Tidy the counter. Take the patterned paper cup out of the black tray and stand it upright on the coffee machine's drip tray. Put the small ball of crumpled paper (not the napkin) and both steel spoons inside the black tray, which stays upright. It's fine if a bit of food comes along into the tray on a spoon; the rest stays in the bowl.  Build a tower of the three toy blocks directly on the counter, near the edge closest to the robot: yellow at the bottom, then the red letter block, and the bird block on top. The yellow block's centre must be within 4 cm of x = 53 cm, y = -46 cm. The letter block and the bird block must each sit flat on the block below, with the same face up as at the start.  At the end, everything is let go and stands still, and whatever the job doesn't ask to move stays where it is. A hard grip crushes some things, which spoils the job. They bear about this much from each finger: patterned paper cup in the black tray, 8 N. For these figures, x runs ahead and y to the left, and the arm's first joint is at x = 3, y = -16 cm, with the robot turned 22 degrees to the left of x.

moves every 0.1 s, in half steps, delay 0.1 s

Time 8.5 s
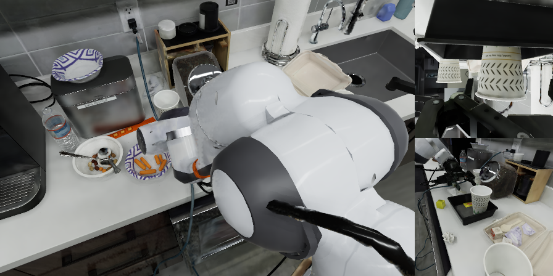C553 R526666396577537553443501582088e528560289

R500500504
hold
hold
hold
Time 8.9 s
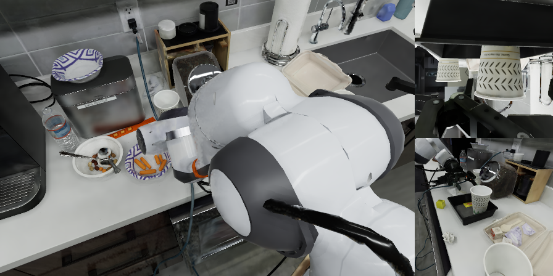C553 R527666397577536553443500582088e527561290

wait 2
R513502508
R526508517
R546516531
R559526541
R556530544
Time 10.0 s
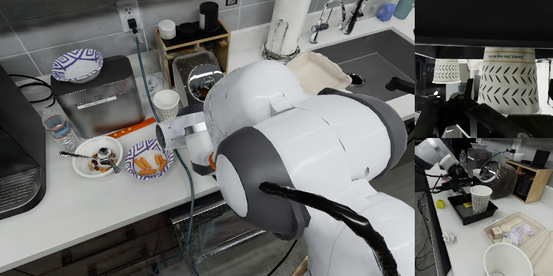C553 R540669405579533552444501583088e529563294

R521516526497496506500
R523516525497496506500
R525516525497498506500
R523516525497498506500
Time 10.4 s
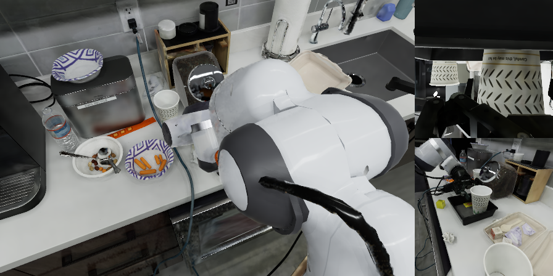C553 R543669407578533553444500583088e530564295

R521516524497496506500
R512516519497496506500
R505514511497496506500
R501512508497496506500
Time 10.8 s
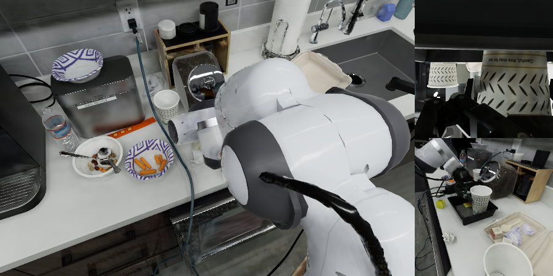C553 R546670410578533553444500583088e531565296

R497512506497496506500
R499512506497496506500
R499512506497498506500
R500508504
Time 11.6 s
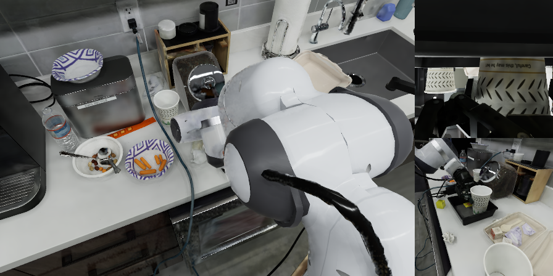C553 R546671411577536553443499582088e532565296

hold
hold
R498500498498500498492
R500500498498500498492
R502500498498500500494
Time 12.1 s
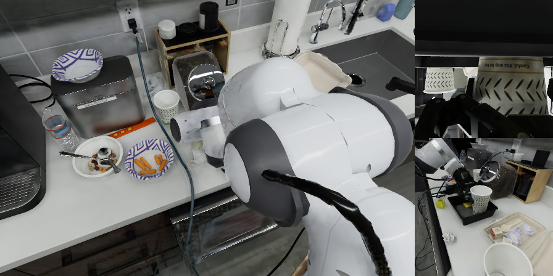C553 R546671411576536554443500582079e532565296

hold
hold
hold
hold
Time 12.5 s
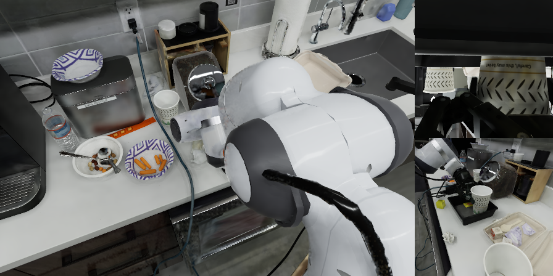C553 R546671411576536554443500582079e532565296

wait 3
R500490496
R501480494
R501468492
R503460490
R503446488
R502438486
R504420483
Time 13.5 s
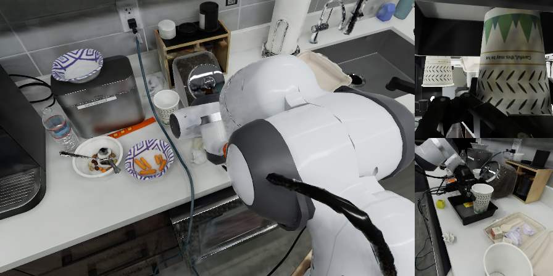C553 R546665412576536554442500582080e533562294

R504404481
R503404477
R505412475
R505438475
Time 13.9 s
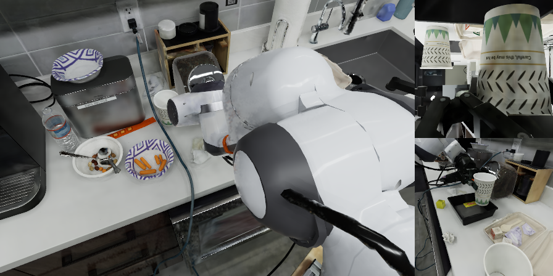C553 R546652413576536554443500582080e534558289

R505460475
R505482477
R505494477
R504500479
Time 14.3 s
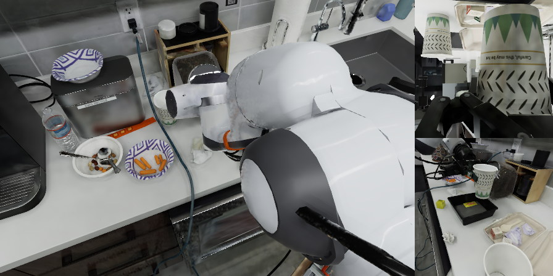C553 R546647412576536554442500582080e535556286

R504500481
R504500481
R504498481
R502498484
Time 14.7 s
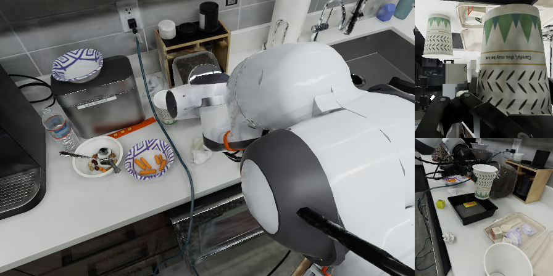C553 R546647411576536553443500582080e535555285

R503496488
R501496494
hold
hold
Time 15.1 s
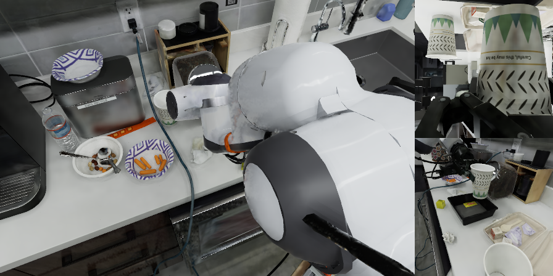C553 R546647409576537553443500582080e536554284

hold
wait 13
R488502497502498498500
R475500491502494498500
R440498473502486500500
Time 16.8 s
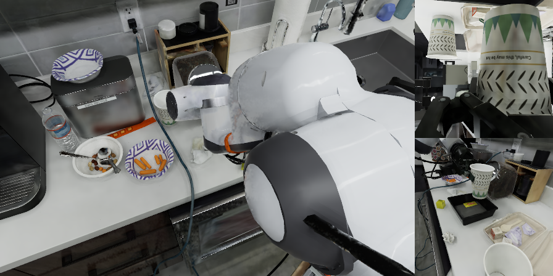C553 R545647409576537554442500582080e535554283

R412496454502478500500
R385492435502470500500
R370484421504464500500
R367478413506460499500
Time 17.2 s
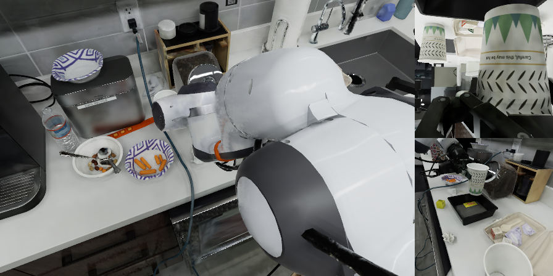C553 R529649404569539561433502575080e533553280

R368474411508460499500
R372476411508460499500
R373476413508460499500
R373478413508460499500
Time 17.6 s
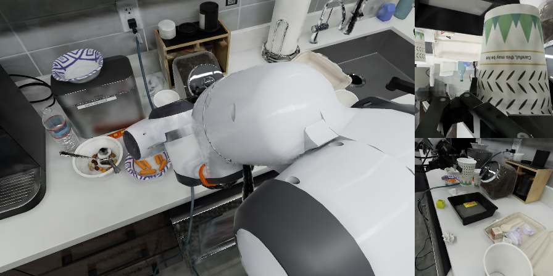C553 R507648392556539573420501561080e531549272

R373478415508460499500
R373478417508460499500
R373478419508460499500
R372480421508460501500
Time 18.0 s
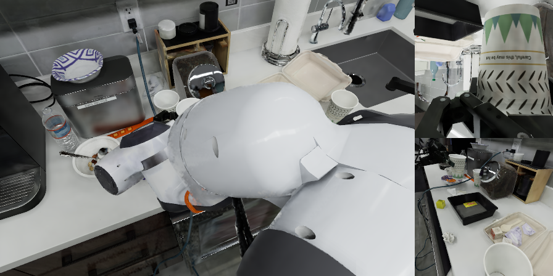C553 R486648380542538582410501544080e530548266

R372480421506460501500
R372482421506462501500
R372482421508462501500
R372484421508462501500
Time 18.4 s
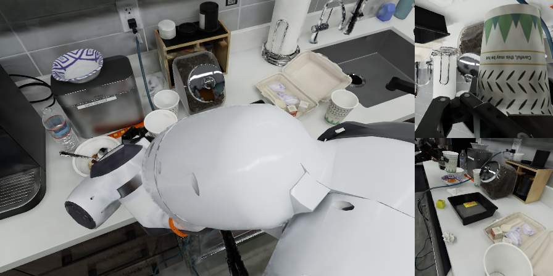C553 R465648369526539589404501527080e528547262

R370486423508462501500
R368490425506462501500
R364492428506464501500
R361496430506464501500
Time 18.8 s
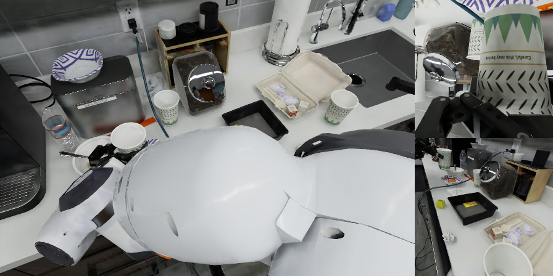C553 R445647356509538592400501510080e525547260

R355500433506466501500
R351502433504466502500
R349504434504466502500
R347504434504466500500
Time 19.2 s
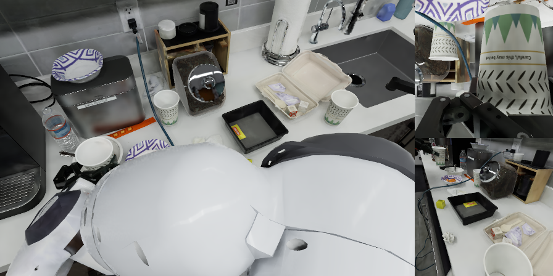C553 R428647346496538593400500495080e521549260

R347504434504466500500
R345506432504466500500
R345506432504466500500
R343508432504466500500
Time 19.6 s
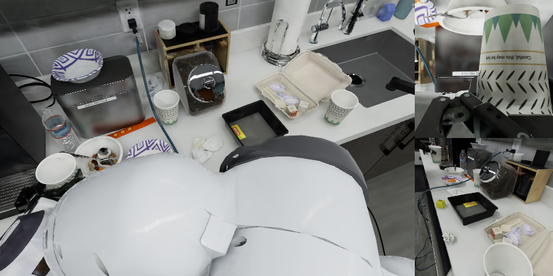C553 R407648334481538591402499480080e514552262

R343508430504466500500
R341508433504466502500
R339508435504466502500
R340508447504468502500
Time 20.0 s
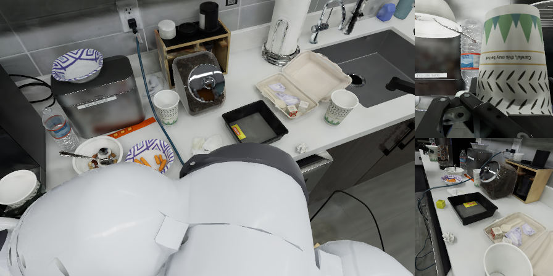C553 R386650323467538587407500464080e506558264

R342510461504470502500
R353510483504476502500
R363512502504478502500
R379514529504484502500
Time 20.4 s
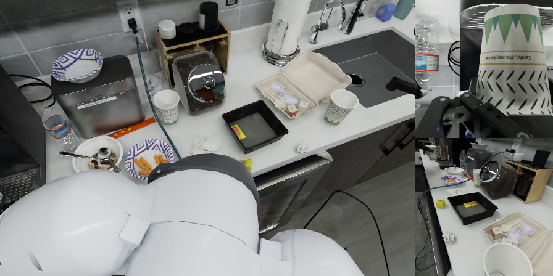C553 R364652316455537581413500451080e496567268

R391514549504486502500
R403514568504490502500
R413512579504494502500
R421512578504496503500
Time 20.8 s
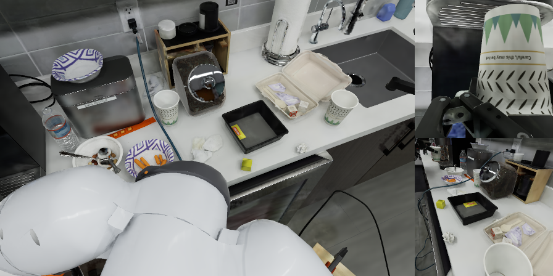C553 R354654323452538579414500448080e490575271

R426510575504496503500
R439512560504496503500
R447510547504496503500
R459514529504496503500
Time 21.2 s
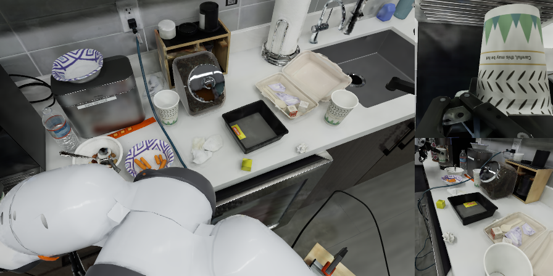C553 R346658334452538579414500448080e485586275

R468516516504496503500
R477518509504496503500
R480516502506496503500
R484508502506496503500
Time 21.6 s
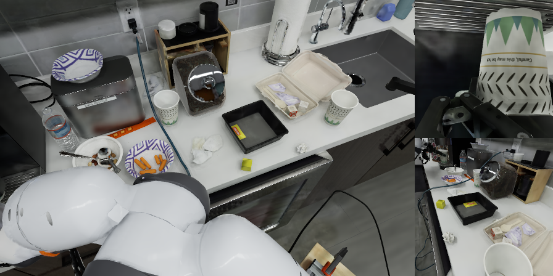C553 R344662336452539579415500448080e483590276

R484498500504496503500
R486490502504496503500
R486486502505496505500
R488486501504496503500
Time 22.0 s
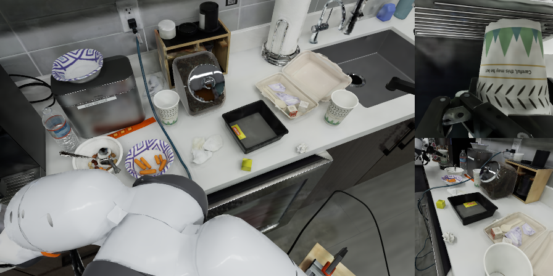C553 R343664336452539579415500448080e482592277

R488488501504496503500
R490492501
R494496501
hold
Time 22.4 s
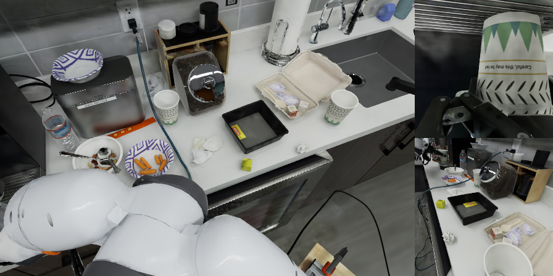C553 R342662336450537579416501446080e482592277

hold
hold
hold
hold
